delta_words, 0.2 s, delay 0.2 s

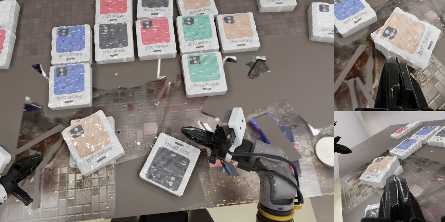R 41 538 168, -92 13 38, 40 38 83, 0. L -267 549 112, 44 60 67, 85 -3 -53, 0. Camera 680, 0 93 37, 100 0 0

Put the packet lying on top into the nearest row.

R left 27 down 4 away 6 tipaway 1 ccw 5 tipright 3 L right 3 down 6 away 5 tipaway 1 cw 1
